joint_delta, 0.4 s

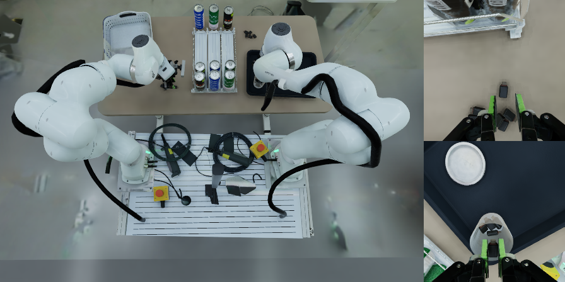R joints 21 -23 2 -151 0 127 61, 355 -252 85, 0 0 -100, -60 -80 0, 14. L joints -33 -21 6 -156 -12 140 74, 346 203 44, -1 -19 -98, -100 4 0, 31. Camera -242 6 1151, 24 0 -97, -1 -100 0

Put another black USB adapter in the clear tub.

R499520500491500529500515 L490536502491480546514499
